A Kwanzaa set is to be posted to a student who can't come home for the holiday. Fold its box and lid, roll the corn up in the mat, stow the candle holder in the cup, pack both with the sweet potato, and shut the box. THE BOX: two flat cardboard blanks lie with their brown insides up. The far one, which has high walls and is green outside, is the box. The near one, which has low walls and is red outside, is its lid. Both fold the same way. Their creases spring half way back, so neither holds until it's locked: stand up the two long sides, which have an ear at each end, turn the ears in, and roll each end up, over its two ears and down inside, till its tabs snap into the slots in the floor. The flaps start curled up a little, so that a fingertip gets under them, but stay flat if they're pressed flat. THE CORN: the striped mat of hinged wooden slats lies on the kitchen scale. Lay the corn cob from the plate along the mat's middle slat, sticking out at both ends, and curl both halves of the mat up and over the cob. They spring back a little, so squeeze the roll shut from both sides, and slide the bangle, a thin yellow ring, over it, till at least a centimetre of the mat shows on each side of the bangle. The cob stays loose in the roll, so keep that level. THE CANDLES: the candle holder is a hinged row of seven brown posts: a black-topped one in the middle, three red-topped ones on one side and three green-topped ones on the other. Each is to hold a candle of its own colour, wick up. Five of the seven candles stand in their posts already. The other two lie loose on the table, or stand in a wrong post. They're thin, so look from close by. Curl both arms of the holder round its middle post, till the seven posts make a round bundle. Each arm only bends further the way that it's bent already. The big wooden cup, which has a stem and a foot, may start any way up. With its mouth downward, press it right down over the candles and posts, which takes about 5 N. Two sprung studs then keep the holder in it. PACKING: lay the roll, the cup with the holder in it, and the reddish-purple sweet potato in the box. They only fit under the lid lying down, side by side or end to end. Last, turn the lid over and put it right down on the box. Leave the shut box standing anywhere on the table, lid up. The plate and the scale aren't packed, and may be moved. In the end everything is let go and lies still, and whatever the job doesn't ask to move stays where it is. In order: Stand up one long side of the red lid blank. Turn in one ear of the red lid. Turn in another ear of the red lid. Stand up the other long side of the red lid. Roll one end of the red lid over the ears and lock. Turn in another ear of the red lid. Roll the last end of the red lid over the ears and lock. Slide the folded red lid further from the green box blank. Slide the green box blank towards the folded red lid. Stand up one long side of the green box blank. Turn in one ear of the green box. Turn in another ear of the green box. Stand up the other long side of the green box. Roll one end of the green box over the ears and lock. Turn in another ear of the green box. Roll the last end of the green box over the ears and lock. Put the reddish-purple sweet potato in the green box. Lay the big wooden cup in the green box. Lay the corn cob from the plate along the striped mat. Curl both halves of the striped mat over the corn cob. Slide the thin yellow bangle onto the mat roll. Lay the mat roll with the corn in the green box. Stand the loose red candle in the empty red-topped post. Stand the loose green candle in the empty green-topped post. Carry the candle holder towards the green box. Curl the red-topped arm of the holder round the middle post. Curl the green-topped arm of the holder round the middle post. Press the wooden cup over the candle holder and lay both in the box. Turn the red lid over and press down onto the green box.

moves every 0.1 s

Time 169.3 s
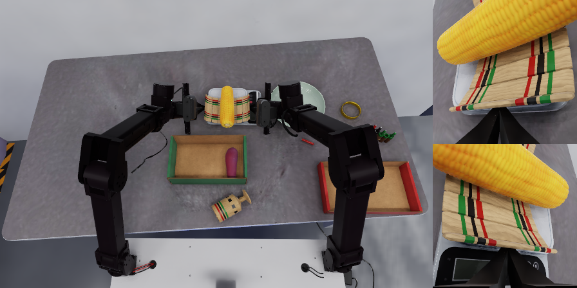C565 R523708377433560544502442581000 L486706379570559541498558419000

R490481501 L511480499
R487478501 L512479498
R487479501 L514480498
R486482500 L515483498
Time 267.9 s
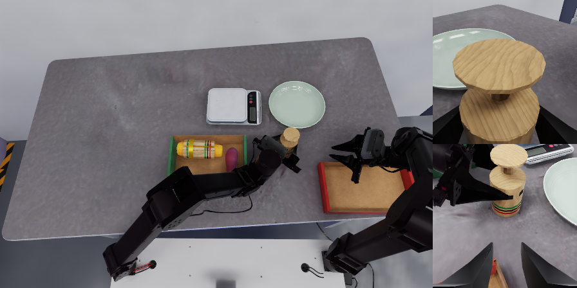C565 R583695327427559534542501591026 L553705344562532572576499435057

R522503493488511493500 L492521495495500508490
R530504490484514491500 L494512497497500506490
R531505489483515491500 L497504498498500503490
R531505488483515491500 L499490499
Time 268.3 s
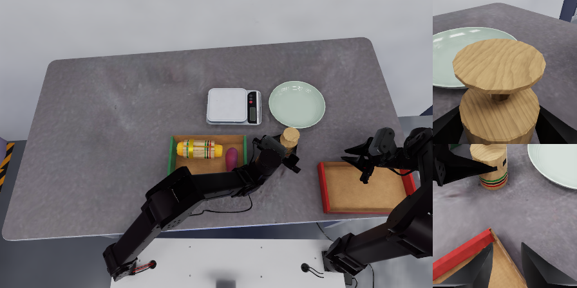C565 R591695324437570534555509583026 L553704344562533572576500435057

R531505488483515490500 L499478500499501502490
R520503493488510493500 L500479500
R517503494490508495500 L502468501500502500490
R518503493490509495500 L501462500499503502490
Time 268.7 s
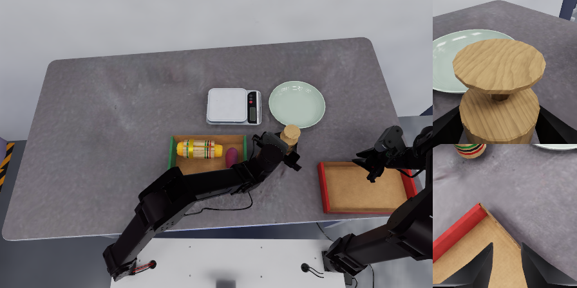C565 R601696321449581530568516572026 L552698344561538570575502434057

R522504492489510493500 L500455499499503503490
R526504491486512492500 L493459497497505506490
R530504490484514491500 L485470495495507510490
R532505488483515491500 L477483493493509514490
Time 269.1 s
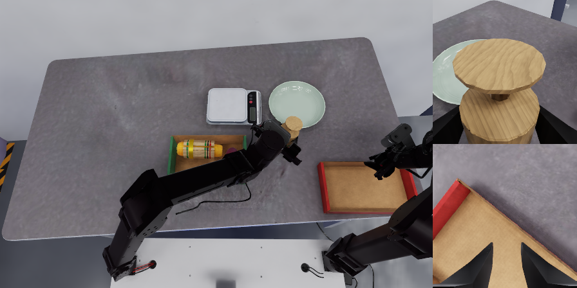C565 R609697319460588524577518561026 L550686343561544565572504430057

R531505487483515491500 L472490492492510516490
R532504487483515490504 L469496490491511517490
R532504488483516490500 L468499489491511517490
R532504487483516490500 L468499488491511517490
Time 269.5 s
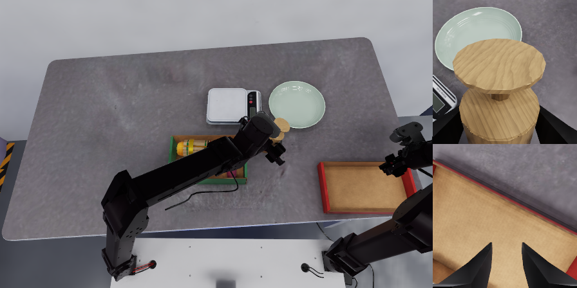C565 R621698314476597510590518540027 L537685340555566550560510421057

R532504487483516490500 L468499488491512517490
R532503487483516490500 L467498488491512517490
R532503487483516490500 L466499487491512517490
R532503486483515490500 L465500486491512518490
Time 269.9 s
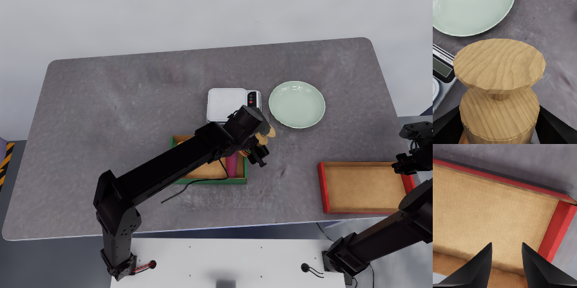C565 R633698310488599494597513519027 L525686337544583535547512412057

R532503486483515490500 L464501486490512517490
R532503486483516490500 L464502486490512517490
R532502486483516490500 L463505486490512518490
R521502490489510493500 L462506485489512518490
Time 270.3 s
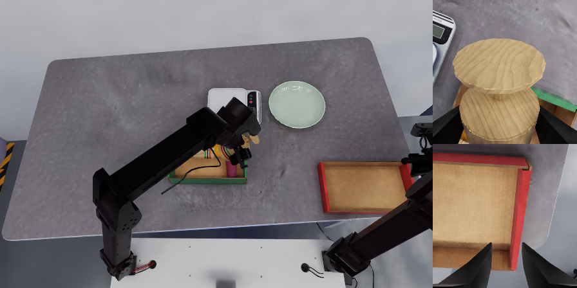C565 R643699307496597478600505502027 L514687334531593522534510407057

R509501494494505496500 L461505484489512518490
R503500498498502498500 L460506484489512518490
R503501500 L459506485489512518490
R503501500 L458507485489511519490
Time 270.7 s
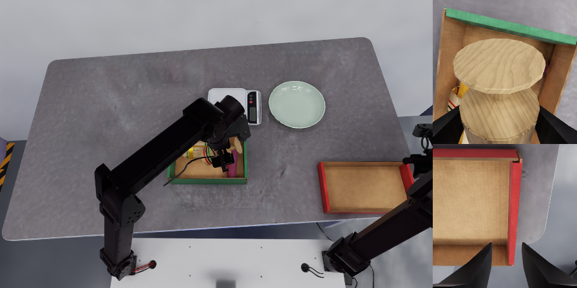C565 R644699305497597474600502498027 L498691329509600504517503402057

R503501500 L458506484489511519490
R503501500 L458505484489511519490
R502501500 L458504485489511519490
L462509486490510517490
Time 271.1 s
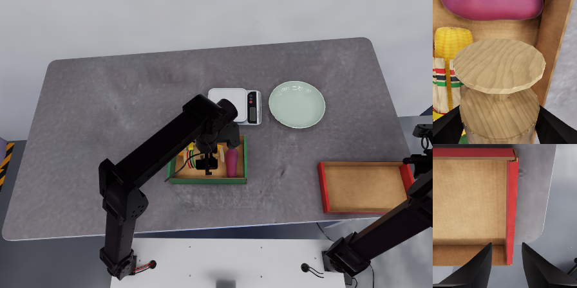C565 R645699305498596473600501497027 L485695325487599494505494400057

L466514487491509515490
L478521489493506509490
L489523492496503505490
L496521496
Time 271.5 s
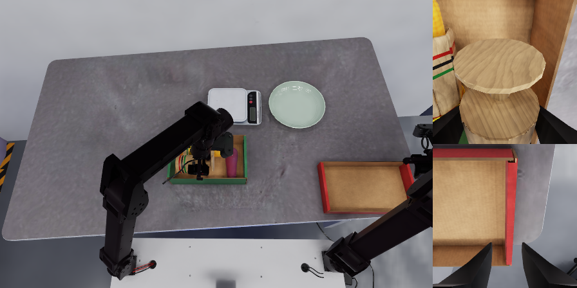C565 R645699305498596473600501497027 L479704323477597489500489401057

L497516497
L497508496
L496506495
L496507494497500501490
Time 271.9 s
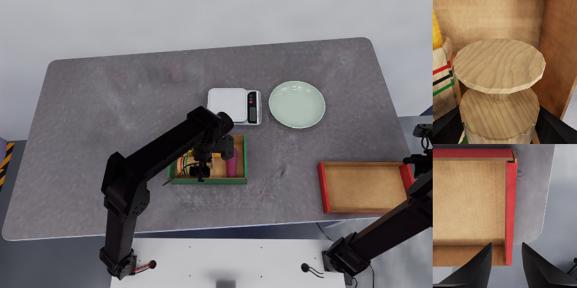C565 R645699305498596473600501497027 L479708323478597490499490401057

L496507494497500502490
L496506495497500502490
L496506494
L496506494
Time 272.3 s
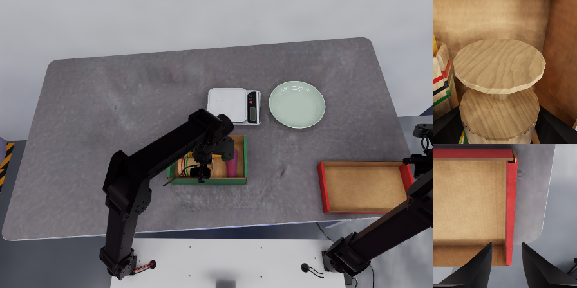C565 R645699305498596473600501497027 L479712323477597489499489401057

L496505494
L496502494
L496500495
L496499495
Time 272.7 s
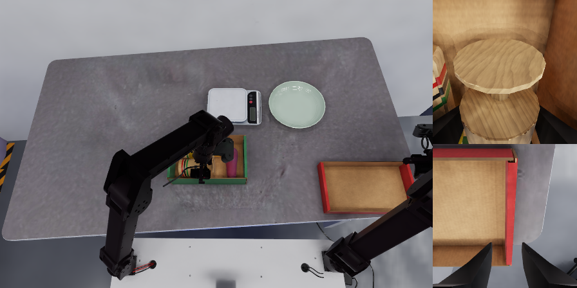C565 R645699305498596473600501497027 L479713323477597489499489401057

L496498495
L496498495
L496498495
L497498495
L498498496
L499499497
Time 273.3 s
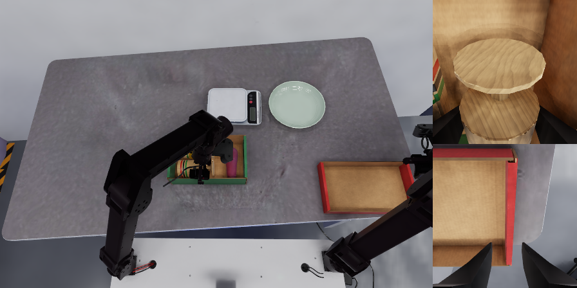C565 R645699305498596473600501497027 L478713322476596488500487401057

hold
hold
hold
R502515498 L500499500500500500514
R503529495 L500499501
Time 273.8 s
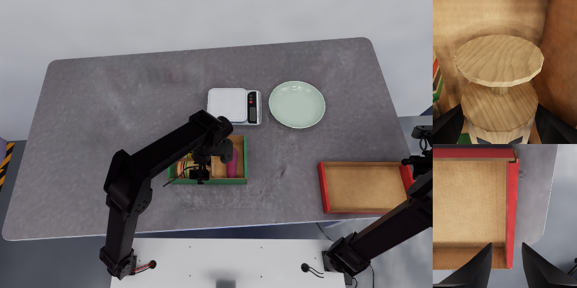C565 R645701305498596473600501497027 L478713322476596487500487401059

R504523497 L500500501500500499496
R504519498 L500491502
R503520497 L501482504
R502522495 L500470507501499499504
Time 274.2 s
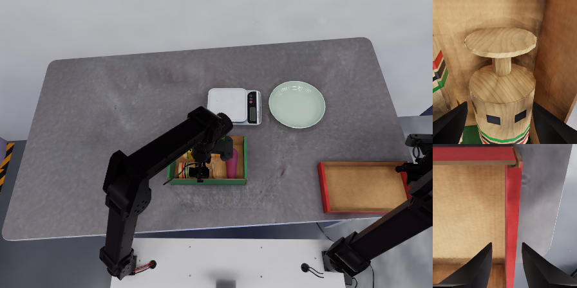C565 R645711302498596473600502496027 L478708323477596487500486401057

R503519497 L498463505501498500505
R502514498 L497468504500498500500
R502507499500499499488 L493478503500492498493
R502501500500499500488 L490486503499486496493
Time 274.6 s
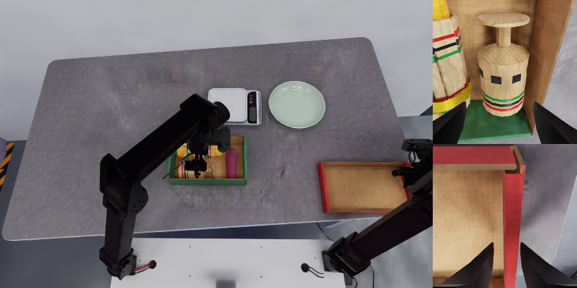C565 R646716301498596473600501497021 L476698324479597486505486401057

R501500500500499500476 L489489504499481493486
R500500500500499500482 L490492504500480492489
R500500500500499500493 L490495504500480492484
R500500500500499500492 L491497505500479492489
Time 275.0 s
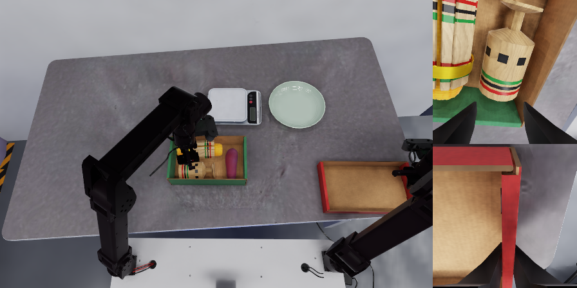C565 R646716302498596473600501497008 L471694325491598481528484405039

R500499500500499500492 L491498506499479492484
L491497506500479492489
L491497506499479492486
L491496506499479492491
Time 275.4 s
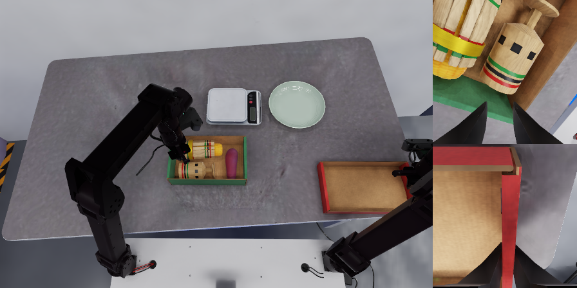C565 R646716302498596473600501498008 L465693326505597478550479416021

L491497506498479492488
L491497506498479493492
L491497506497480493493
L491496506497480493500
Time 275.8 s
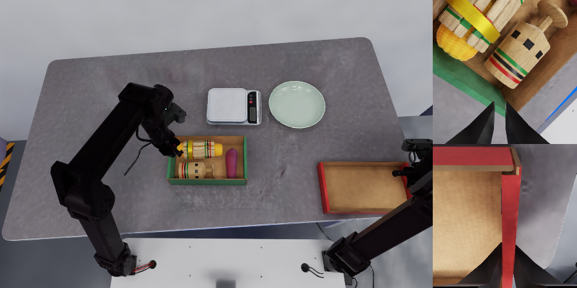C565 R646716301498596473600501498008 L460692327518595476568470433009

L490496506496480493500
L490496507495480493500
L490496506494480493493
L490496506494480493493
